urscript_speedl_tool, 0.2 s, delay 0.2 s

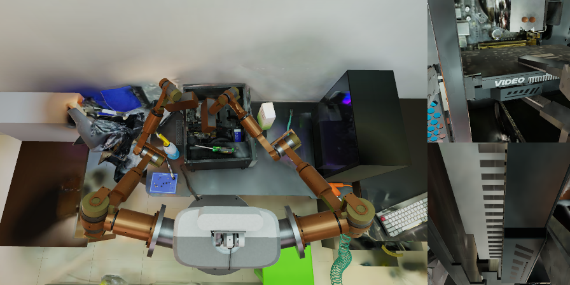R -68 1230 506, -40 92 -3, 4 -1 -100, 36. L -128 1153 544, 25 97 2, 97 -25 5, 64. Camera 1373, 0 95 31, 100 0 0

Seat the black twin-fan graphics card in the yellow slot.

speedl(in_tool([0.005, -0.001, 0.011, -0.02, 0.03, -0.03]), a=5) # right
rq_move(255) # right
speedl(in_tool([0.000, 0.000, 0.000, 0.00, 0.00, 0.00]), a=5) # left
rq_move(59) # left
